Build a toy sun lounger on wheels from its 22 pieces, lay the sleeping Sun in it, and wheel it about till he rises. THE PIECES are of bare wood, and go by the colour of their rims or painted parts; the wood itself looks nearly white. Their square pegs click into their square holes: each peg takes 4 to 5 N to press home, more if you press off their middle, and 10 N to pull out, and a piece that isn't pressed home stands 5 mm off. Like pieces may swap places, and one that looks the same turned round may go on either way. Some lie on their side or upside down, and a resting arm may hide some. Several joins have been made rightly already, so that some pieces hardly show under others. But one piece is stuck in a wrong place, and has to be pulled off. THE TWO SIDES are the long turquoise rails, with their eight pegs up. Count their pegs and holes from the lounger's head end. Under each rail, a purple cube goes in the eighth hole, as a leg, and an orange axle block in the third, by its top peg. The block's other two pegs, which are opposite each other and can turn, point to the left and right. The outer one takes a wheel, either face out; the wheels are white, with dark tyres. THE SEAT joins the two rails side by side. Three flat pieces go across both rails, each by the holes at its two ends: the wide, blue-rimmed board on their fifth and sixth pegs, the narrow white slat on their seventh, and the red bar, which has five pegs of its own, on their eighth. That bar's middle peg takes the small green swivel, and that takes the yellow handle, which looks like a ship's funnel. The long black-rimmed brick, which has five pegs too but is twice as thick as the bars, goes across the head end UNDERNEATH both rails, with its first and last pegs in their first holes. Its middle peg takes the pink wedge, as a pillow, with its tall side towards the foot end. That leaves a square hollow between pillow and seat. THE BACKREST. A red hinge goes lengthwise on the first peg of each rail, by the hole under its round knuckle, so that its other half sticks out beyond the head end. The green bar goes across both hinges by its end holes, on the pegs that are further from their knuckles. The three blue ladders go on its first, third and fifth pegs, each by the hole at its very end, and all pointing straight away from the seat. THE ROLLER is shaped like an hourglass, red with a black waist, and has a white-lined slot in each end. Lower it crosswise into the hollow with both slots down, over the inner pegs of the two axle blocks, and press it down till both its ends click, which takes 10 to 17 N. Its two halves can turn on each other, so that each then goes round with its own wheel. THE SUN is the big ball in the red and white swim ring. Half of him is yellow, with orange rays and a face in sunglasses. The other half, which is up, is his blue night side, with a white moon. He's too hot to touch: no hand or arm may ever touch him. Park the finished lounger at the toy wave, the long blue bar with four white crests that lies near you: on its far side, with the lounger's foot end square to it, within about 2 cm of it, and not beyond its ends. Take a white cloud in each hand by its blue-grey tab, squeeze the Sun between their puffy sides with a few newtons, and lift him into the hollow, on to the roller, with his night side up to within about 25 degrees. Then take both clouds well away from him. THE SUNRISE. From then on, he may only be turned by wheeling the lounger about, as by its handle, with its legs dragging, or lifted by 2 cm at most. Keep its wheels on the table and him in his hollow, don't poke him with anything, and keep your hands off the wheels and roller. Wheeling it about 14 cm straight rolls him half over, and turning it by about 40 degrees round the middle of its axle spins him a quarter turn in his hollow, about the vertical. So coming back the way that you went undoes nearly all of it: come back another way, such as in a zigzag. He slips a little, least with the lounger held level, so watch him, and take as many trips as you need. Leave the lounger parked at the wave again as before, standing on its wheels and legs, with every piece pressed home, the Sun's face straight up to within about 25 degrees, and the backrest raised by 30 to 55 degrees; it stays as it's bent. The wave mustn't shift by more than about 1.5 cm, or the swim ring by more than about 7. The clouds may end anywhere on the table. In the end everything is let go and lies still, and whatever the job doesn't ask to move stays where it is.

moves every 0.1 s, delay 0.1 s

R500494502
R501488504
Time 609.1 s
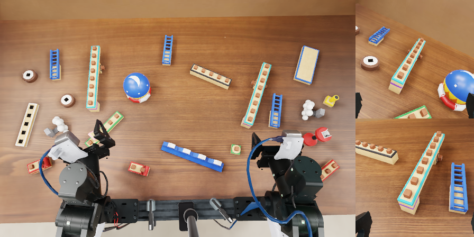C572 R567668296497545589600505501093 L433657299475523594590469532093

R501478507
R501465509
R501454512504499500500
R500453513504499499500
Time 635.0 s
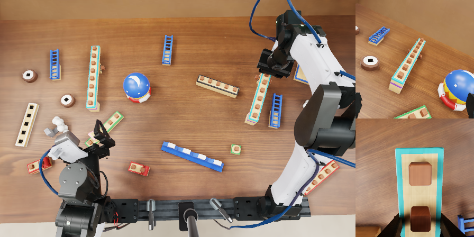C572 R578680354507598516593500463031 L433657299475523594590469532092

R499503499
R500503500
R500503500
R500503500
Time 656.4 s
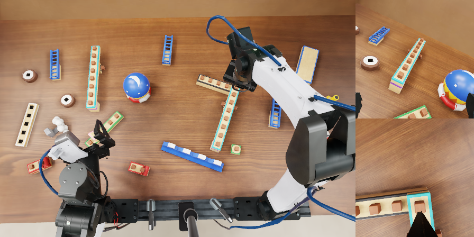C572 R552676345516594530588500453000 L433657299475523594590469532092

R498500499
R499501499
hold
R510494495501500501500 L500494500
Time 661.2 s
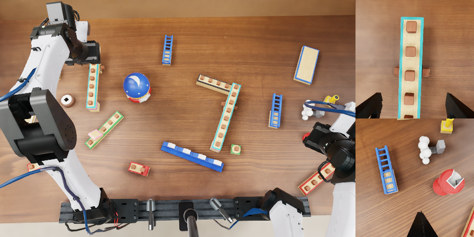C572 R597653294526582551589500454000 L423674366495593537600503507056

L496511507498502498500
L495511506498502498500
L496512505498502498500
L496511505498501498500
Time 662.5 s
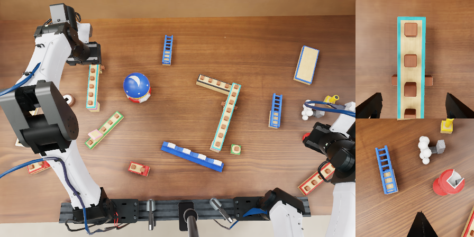C572 R597653294526582551589500454000 L422680369497594534600501505056

L499503501
hold
hold
hold
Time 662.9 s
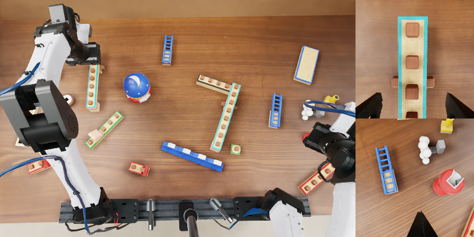C572 R597653294526582551589500454000 L421681369498594533600500504056

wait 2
L499506508
L498511516
L499512514
L500516504
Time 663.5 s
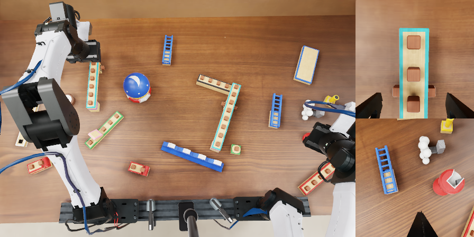C572 R597653294526582551589500454000 L421682372498594534600500504056

L501515498499500500500
L501516497
L502520493497500499500
L503521491496500499500
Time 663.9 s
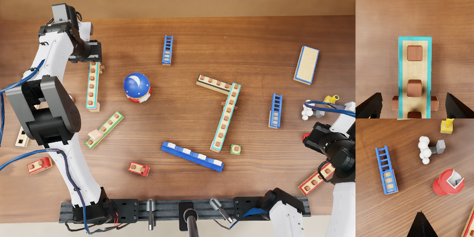C572 R597653294526582551589500454000 L420685374498594535600500504056

L502519493496500499500
L502520493497500500500
L502520494
L501514495
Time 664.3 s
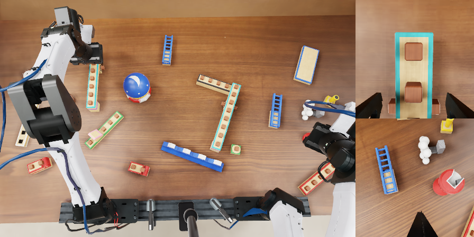C572 R597653294526582551589500454000 L420688374498594535600500504056

L501509497499500500500
L501507497
L501506497
L501507495
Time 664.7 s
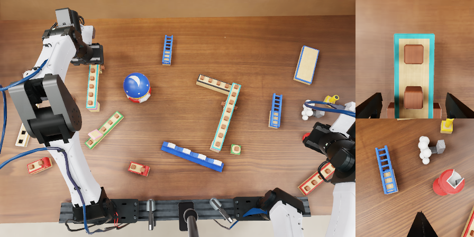C572 R597653294526582551589500454000 L420689374498594535600500504056

L501507495
L501507495
L501505495
L501502497
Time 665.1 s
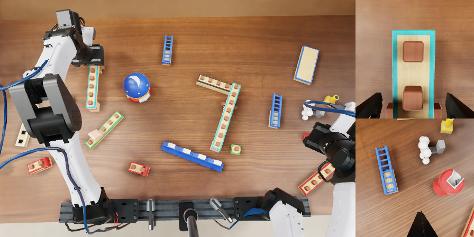C572 R597653294526582551589500454000 L421691374498594534600500504056

hold
hold
L500498501
L500498501
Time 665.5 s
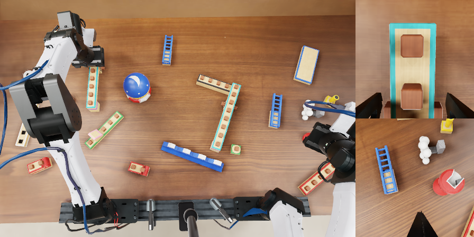C572 R597653294526582551589500454000 L421692373499594533600500504056

L500498500
L500498500
L500498500
L500497501
L500497501
L500497501501500500460
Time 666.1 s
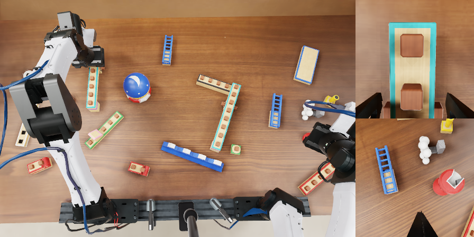C572 R597653294526582551589500454000 L421692373499594533600500504056

L500497501501500500460
L500497501500500500466
L500497500500500500470
L500497501501500500470
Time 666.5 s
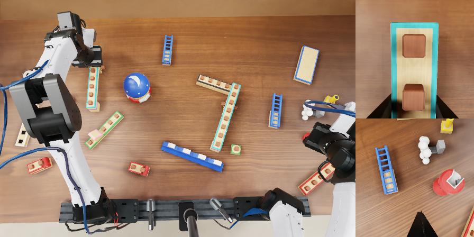C572 R597653294526582551589500454000 L421692373498594533600500504031

L500497501501500500470
L501492501
L502488501
L502479501
L501471502
L500464506503500501490
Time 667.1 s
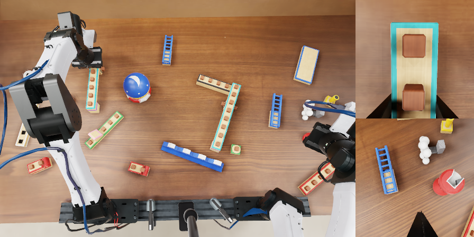C572 R597653294526582551589500454000 L421692371499595530600500504031

L499458510506500501490
L499463511507500501490
L499471510506500501490
L499478508505500501490
